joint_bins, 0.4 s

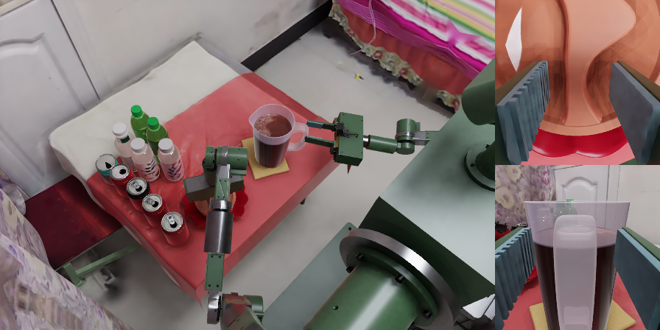R joints 89 -54 -125 -95 18 -22 11, 389 -208 176, 80 59 9, 59 -81 0, 50. L joints -109 -100 136 -87 -6 102 -19, 467 106 63, 8 -6 -99, -50 -87 1, 38. Camera 40 404 1115, 36 -37 -86, -71 -71 0

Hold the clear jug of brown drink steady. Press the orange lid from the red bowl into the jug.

131 126 127 130 127 129 129 147 129 128 128 130 128 125 128 113
